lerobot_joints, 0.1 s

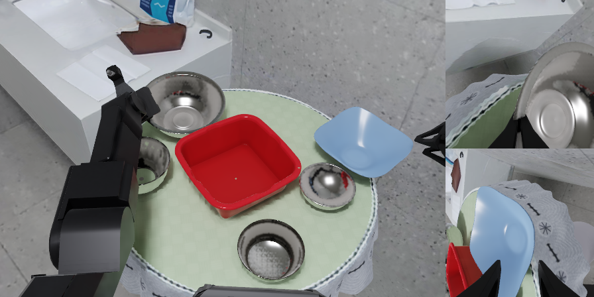R joints -48 25 -7 -47 -57 -6 75, 631 -393 104, 58 49 -65, -26 -64 -72, 36. L joints 58 -3 5 30 24 10 -37, 750 242 70, 76 -7 -64, 27 -86 43, 2. Camera -15 26 769, 68 2 -74, 4 -100 1
{"right_j1.pos": -48.0, "right_j2.pos": 25.0, "right_j3.pos": -7.1, "right_j4.pos": -46.9, "right_j5.pos": -56.9, "right_j6.pos": -6.5, "right_j7.pos": 75.4, "right_grip.pos": 36, "left_j1.pos": 57.7, "left_j2.pos": -3.1, "left_j3.pos": 4.6, "left_j4.pos": 29.5, "left_j5.pos": 23.8, "left_j6.pos": 10.3, "left_j7.pos": -37.0, "left_grip.pos": 2}

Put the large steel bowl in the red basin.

{"right_j1.pos": -48.0, "right_j2.pos": 25.0, "right_j3.pos": -7.1, "right_j4.pos": -46.9, "right_j5.pos": -56.9, "right_j6.pos": -6.5, "right_j7.pos": 75.4, "right_grip.pos": 35, "left_j1.pos": 59.9, "left_j2.pos": -2.7, "left_j3.pos": 4.5, "left_j4.pos": 34.1, "left_j5.pos": 23.7, "left_j6.pos": 14.6, "left_j7.pos": -45.6, "left_grip.pos": 0}
